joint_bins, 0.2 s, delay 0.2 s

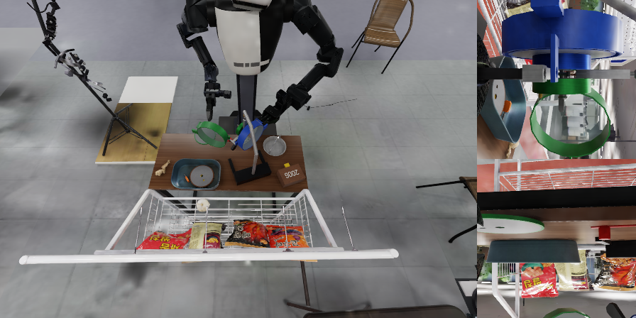R joints 53 -20 22 -109 72 30 -43, 209 -236 51, 99 -8 -11, 11 0 99, 26. L joints -1 48 -49 -111 30 -17 2, 391 22 169, 68 -73 -5, -73 -68 0, 11. Camera 955 -73 953, -46 1 -89, 3 100 0

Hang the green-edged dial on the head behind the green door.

109 123 140 136 113 141 125 70 128 128 128 128 128 128 128 0
